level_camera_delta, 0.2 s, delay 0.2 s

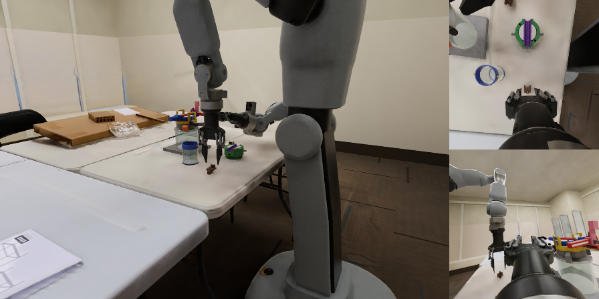R -59 192 1123, -74 -27 -62, -66 9 75, 31. L -44 329 951, 0 100 0, 90 0 -43, 45. Camera 371, 0 29 96, 100 0 0

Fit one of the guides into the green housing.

R500500500500500500500 L499510500500500500501
